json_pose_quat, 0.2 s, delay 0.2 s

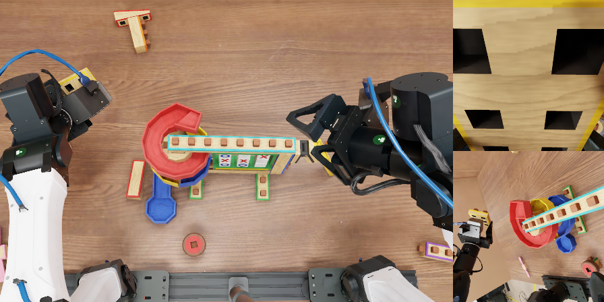R 225 -92 367, 40 64 -66, -35 -56 -75, 85. L 356 348 223, 71 20 -67, -54 -45 -71, 63. Camera 26 42 910, 31 -2 -95, -1 -100 2
{"right": {"position": [0.225, -0.092, 0.367], "rotation": [0.397, -0.875, 0.252, -0.116], "gripper": 0.085}, "left": {"position": [0.356, 0.348, 0.223], "rotation": [0.286, -0.801, 0.440, -0.289], "gripper": 0.063}}

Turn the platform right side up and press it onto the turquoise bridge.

{"right": {"position": [0.210, -0.060, 0.373], "rotation": [0.436, -0.859, 0.261, -0.063]}, "left": {"position": [0.367, 0.287, 0.272], "rotation": [0.275, -0.749, 0.438, -0.415], "gripper": 0.022}}
